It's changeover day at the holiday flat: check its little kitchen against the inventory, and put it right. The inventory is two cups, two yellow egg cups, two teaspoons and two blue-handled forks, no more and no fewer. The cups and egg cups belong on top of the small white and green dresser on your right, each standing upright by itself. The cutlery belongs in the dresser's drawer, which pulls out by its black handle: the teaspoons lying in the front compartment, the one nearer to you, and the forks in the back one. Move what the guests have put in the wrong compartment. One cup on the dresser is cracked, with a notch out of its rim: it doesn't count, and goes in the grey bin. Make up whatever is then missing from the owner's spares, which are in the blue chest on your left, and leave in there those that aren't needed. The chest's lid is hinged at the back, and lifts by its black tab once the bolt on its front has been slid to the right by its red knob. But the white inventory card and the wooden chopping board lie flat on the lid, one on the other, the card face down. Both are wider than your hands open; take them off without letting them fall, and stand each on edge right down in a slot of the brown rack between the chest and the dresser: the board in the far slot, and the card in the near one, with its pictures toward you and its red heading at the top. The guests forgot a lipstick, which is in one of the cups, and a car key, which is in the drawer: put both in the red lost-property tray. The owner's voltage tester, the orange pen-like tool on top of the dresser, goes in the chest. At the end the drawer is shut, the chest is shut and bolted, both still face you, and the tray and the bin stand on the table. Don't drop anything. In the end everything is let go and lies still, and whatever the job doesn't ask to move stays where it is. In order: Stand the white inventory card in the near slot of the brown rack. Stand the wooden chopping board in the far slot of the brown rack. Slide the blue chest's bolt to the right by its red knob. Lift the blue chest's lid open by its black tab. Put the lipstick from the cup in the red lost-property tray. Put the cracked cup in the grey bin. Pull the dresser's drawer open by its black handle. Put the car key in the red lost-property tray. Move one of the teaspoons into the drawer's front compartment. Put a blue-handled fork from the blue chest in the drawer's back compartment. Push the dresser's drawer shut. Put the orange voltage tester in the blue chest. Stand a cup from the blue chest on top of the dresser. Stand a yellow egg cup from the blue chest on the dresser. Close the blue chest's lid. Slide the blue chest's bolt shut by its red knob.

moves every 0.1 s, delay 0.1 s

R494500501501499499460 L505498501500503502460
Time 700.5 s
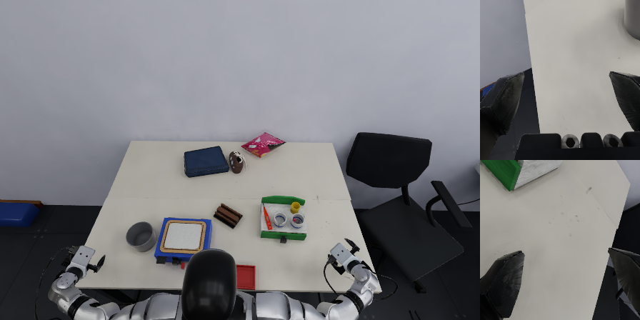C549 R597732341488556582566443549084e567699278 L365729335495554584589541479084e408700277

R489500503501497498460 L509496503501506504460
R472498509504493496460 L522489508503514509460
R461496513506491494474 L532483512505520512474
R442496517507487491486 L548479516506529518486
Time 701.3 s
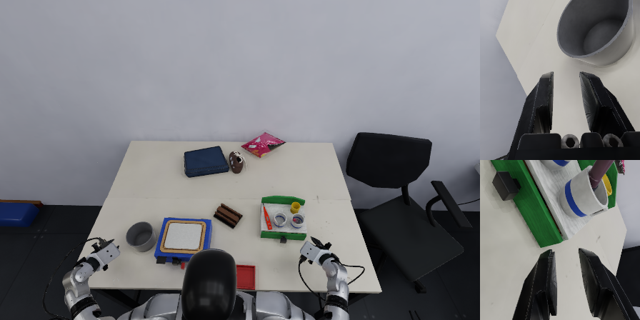C549 R568731349477550584543428555025e565702269 L389722341519553582549567445025e408698270

R421487512512483489500 L573491520505540530500
R422481506515482492500 L569498520505537529500
R423479501516482494500 L565503520504534527500
R424483493518479495500 L552508516503527521500
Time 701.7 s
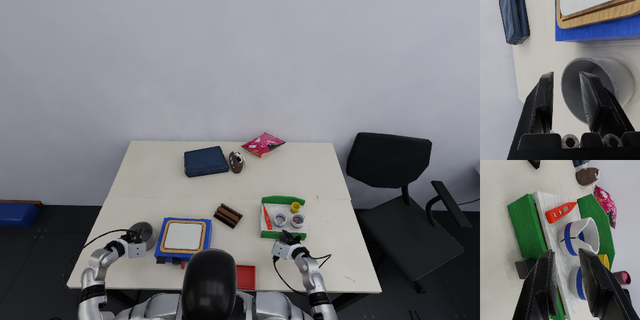C549 R544728353466542584525418552025e563705269 L412719348536558574500579438025e407696272

R424488488519476496500 L540511513501521516500
R423501481521472496500 L522512507500512509500
R421510476523468497500 L511510504500506505500
R423519473524468499500 L504506501
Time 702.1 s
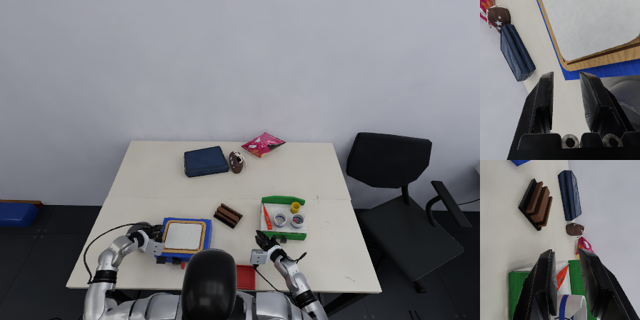C549 R515724350442523578507406533025e559711273 L428722353542565563465576445025e406695281

R426522472523468500500 L502499502
R437520475519473501500 L501497502
R448517479515478501500 L500496503
R465511486509486501500 L500496503
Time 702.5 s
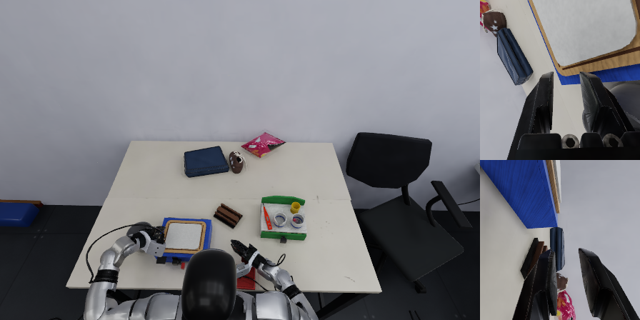C549 R492730343419505558499400507025e553718279 L429724353542566562463575445025e406695281

R476506491504492500500 L500496503
R486501495502496501500 L499497502
R491497497501497501500 L499497502
R494496498 L499497501
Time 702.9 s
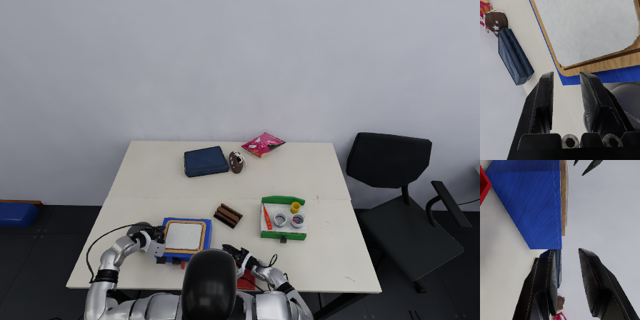C549 R486733341414503551498400502025e550721282 L429724353543565562463576446025e406695281

R494495497 L499498501
R494495497
R494495498501499502500
R495496498
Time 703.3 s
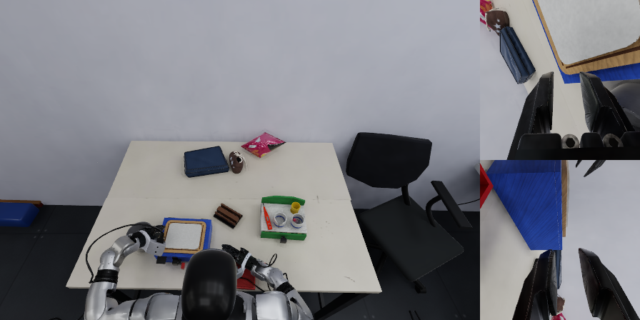C549 R485733341414503551498400502025e550721283 L429723353542565563464576446025e406695281

R497497499
R499499500
R499500500
hold
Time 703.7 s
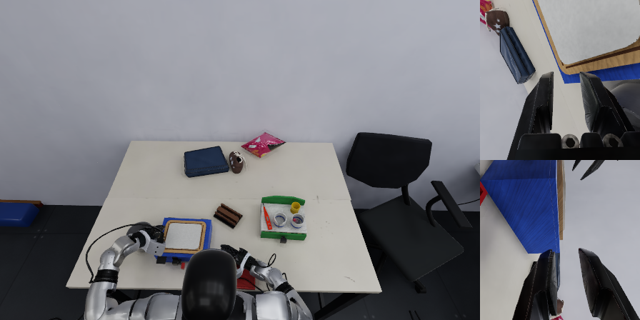C549 R484732340413501550499400501025e550721283 L429723353542565563464576446025e406695281

hold
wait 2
L500502501
L500505501
L500511502
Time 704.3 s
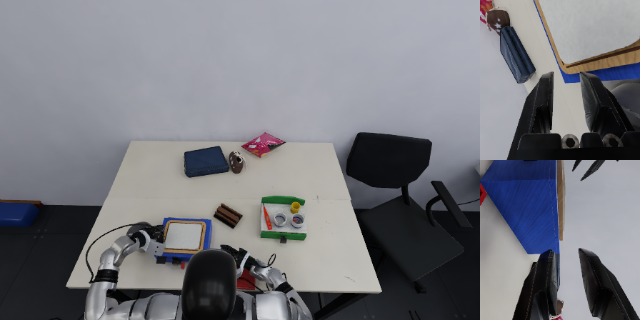C549 R484732340413501550499400501025e550721283 L429723354542564564464577446025e407696281

L500517502
L500517502
L500517501
L500513500
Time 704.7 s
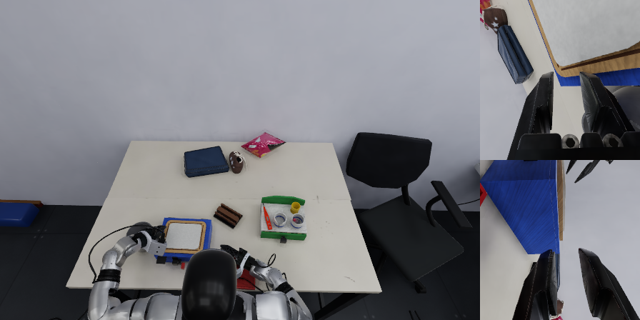C549 R484732340413501550499400501025e550721283 L429727355542564564465577447025e407698282

L500509499
L502505498
L504503499
L508503498
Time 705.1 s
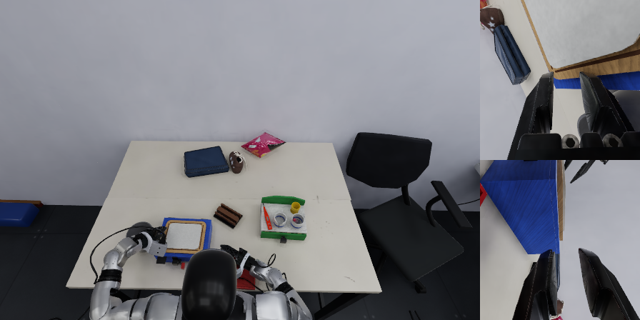C549 R484732340413501550499400501025e550721283 L429729355542564564465577447025e408699283

L511503498
L516503498
L518503498
L521503497
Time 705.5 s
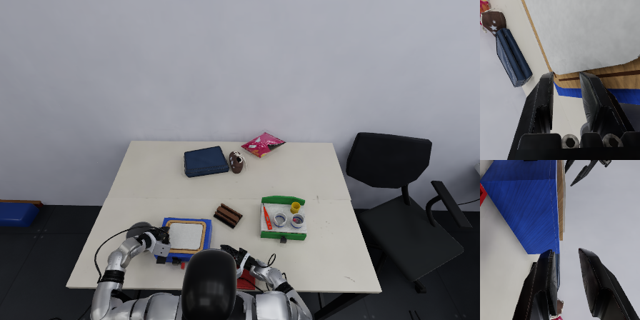C549 R484732340413501550499400501025e550721283 L432729355543564564465577447025e408700282

L523503497
L524503497
L524503497
L523503497
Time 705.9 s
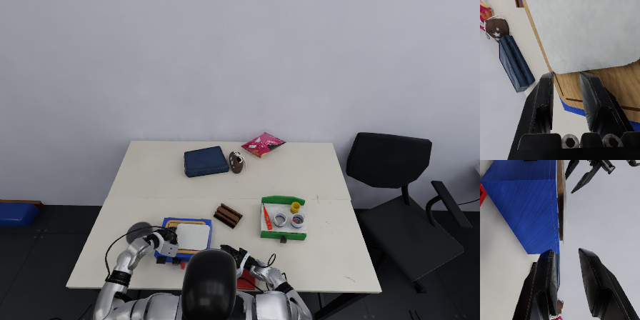C549 R484732340413501550499400501025e550721283 L440729355543564564465577447024e409703282

L522503497499501500500
L517503497
L513503497
L508503497
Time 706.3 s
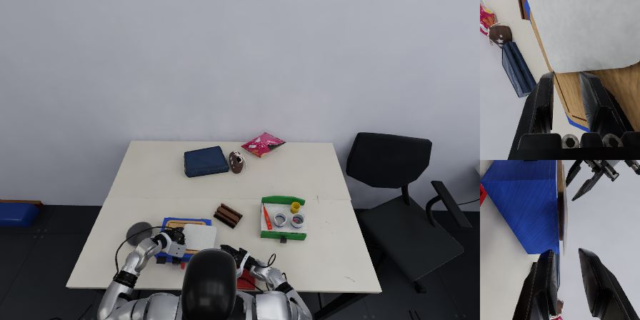C549 R484732340413501550499400501025e550721283 L446729355543564564466577447024e410705283

L505503497
L503503498
L503503498
L503503498
L503503498
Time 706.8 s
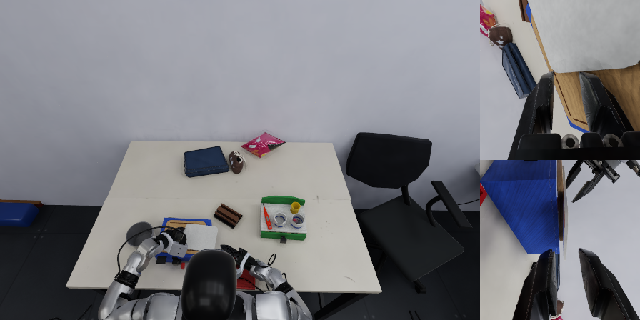C549 R484732340413501550499400501025e550721283 L447729355543564564465577447024e410705283

L503503497
L502503498
L501502498
L501502498
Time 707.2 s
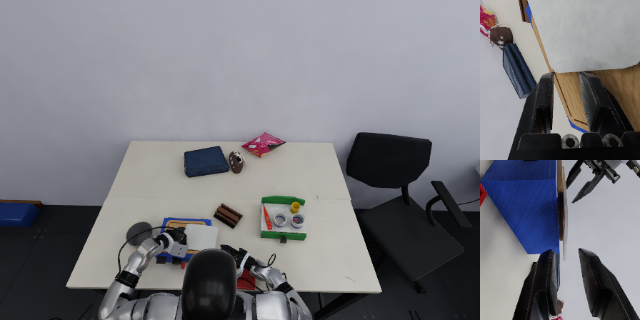C549 R484732340413501550499400501025e550721283 L447729355543564564465577447024e410705284

L501502498
L501502498
L501502498
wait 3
R498500501500501501500 L499499500
R495500502500502501500 L497498500
R489500505500504501500 L492492500
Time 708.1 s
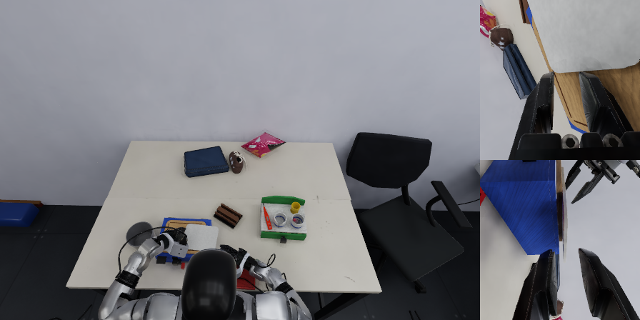C549 R484732340413501550500400501025e549721283 L447729354543563564465577447024e410705283

R485501507500506500500 L487486500
R482500510500505500500 L473479503
R482500511501503499500 L463472507503498500500
R483501511 L458473510505499499500
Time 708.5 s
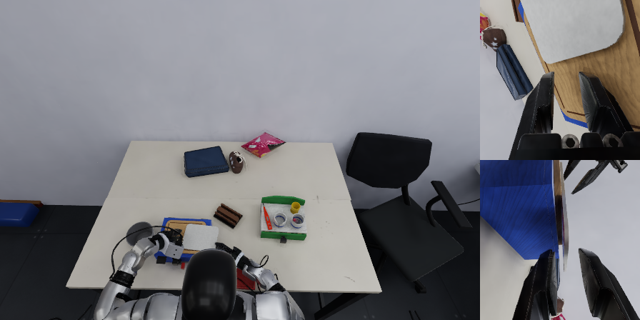C549 R478732343417500555501400501025e544724283 L442728352543568560463574444023e409702283

R486502509 L456478510505499498500
R490502506 L461488509505499498500
R494501503 L467493508505499498500
R497500501 L479495507505499499500
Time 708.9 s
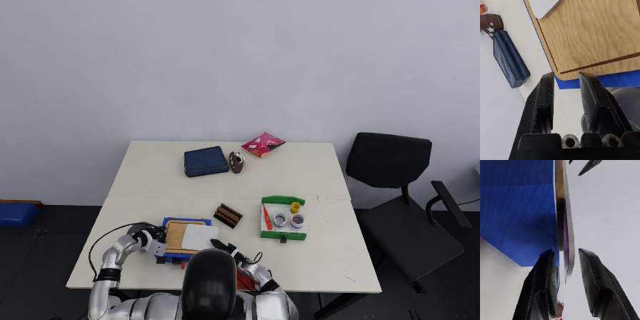C549 R474732346417500556500400501025e540725286 L429726353543567560463574444023e407698283

R498499501 L487499505504499500500
R498498500501499500476 L494496505504499500500
R498499500501499500476 L497492506504499500500
R498499500500500500490 L498490507504499499500
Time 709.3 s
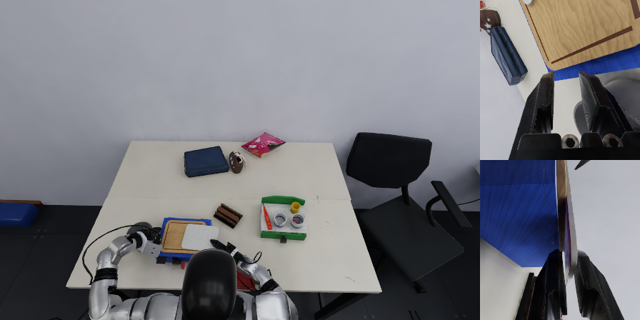C549 R474732346417501556500400501011e540725286 L425728353544567560463574444023e407698284

L498490507504499499500
L497489507504498499500
L497490507504498499500
L498490506504498500500
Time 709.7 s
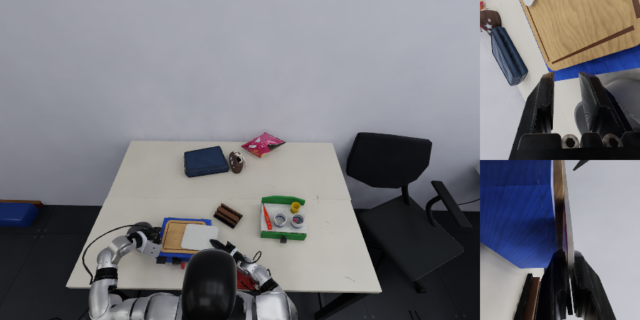C549 R473732347417500556500400500004e540725287 L425727353544566561463575445023e407698284

L498492505503499500500
L499495502
hold
hold
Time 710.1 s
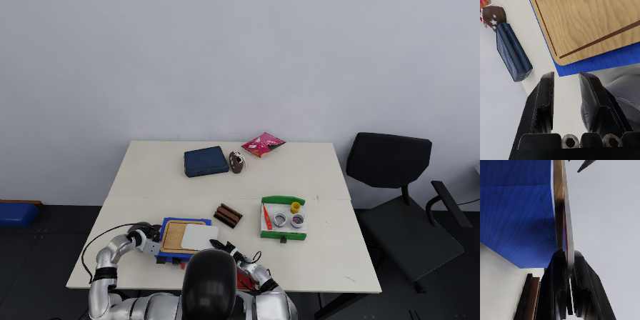C549 R473732347417500556500400500004e540725287 L424725355543565563464576446023e407698284

hold
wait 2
R501498500
R501495500
R503489501498499502497
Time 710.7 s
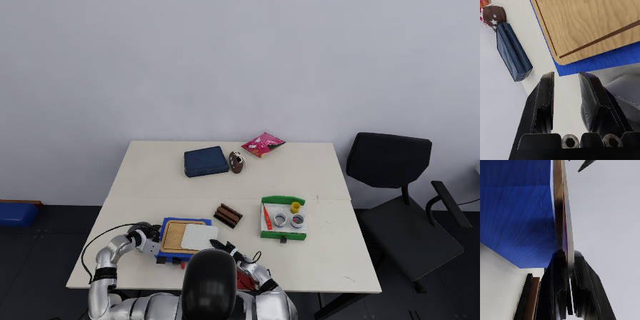C549 R473732347417500556500400501004e540725287 L424725355543565563464576446023e407697284

R507484503495498503497
R515476506488495507497
R521470509482493510497
R529469514473494514497
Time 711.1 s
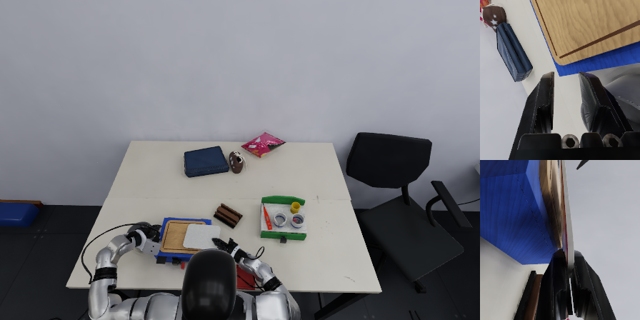C549 R477729347415507553500401513004e543724288 L424725355543565563464576447023e407697284

R533472517466496516497
R536479521461501515497
R536486524458505513497
R533492528457511510497
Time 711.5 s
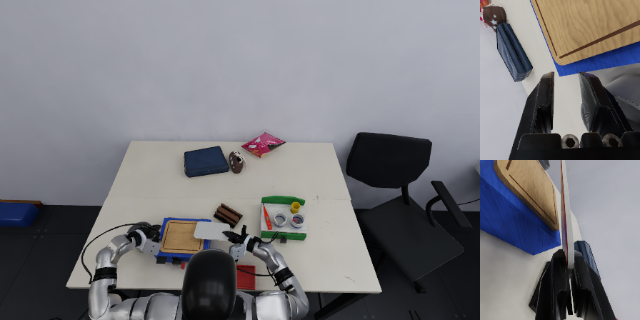C549 R486724351412515545509412548004e549720292 L424725355543565563464576447023e407697284

R531495530456514508497
R524495533457518507497
R520496535457520506497
R511495535462521507497
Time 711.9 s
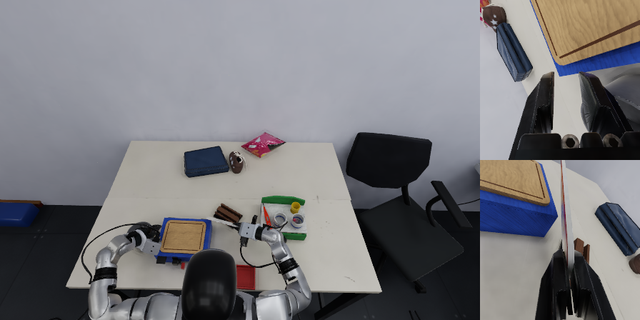C549 R496724361417535544527456586004e550715300 L424725355543565563464576447023e407697284

R506494535466521508497
R501495530474519508497
R499494527481516507497
R500496519490511505497
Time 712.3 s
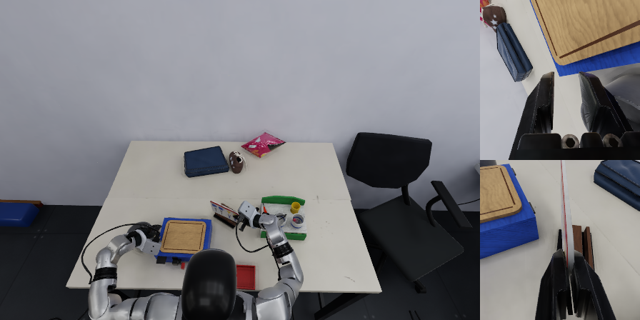C549 R496724371423547544547494588004e546711310 L424725355543565563464576447023e407697284

R502496514497507503497
R503494510501504501497
R502491508503503501497
R502490508503503501497
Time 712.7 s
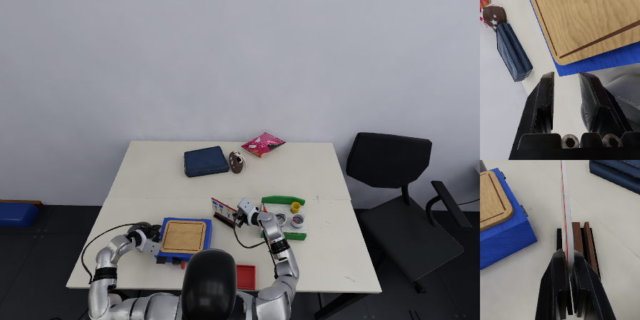C549 R496726373425549544552503585004e543711312 L424725355543565563464576447023e407697284

R502489508503502501497
R502489507503502501497
R502489507504502501497
R502491506503502501497
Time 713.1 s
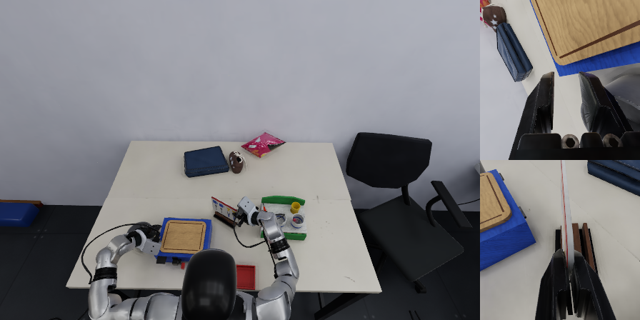C549 R496725374425549545553503585004e543711313 L424725355543565563464576447023e407697284

R501493504
R501496502
hold
hold
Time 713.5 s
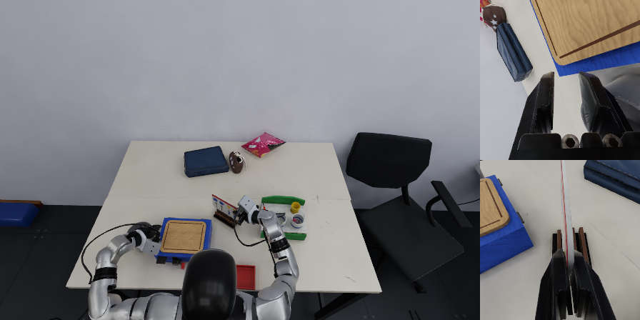C549 R496723375425547547554501584004e543710313 L424725355543565563464576447023e407697284

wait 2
R500503499501500501497 L500503501
R500506499 L500505501
R500508498502500502497 L500511501
R500509498502500503497 L500517500
